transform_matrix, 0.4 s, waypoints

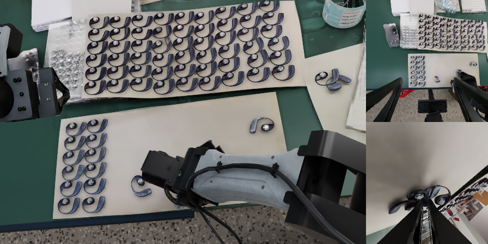R 229 26 26, 52 -17 -84, 78 48 39, 14. L 271 292 311, 47 -2 -88, -1 -100 2, 98. Camera 7 -22 732, 41 16 -90, -4 -98 -20
right matrix: -0.338 0.784 0.520 0.229 0.861 0.481 -0.165 0.026 -0.380 0.392 -0.838 0.026; gripper: 0.014
left matrix: 0.884 -0.007 0.467 0.271 0.002 -1.000 -0.018 0.292 0.467 0.017 -0.884 0.311; gripper: 0.098

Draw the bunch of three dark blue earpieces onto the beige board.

right matrix: -0.445 0.749 0.491 0.246 0.785 0.590 -0.189 0.021 -0.432 0.301 -0.850 0.027; gripper: 0.010
left matrix: 0.884 -0.007 0.467 0.270 0.002 -1.000 -0.018 0.292 0.467 0.017 -0.884 0.311
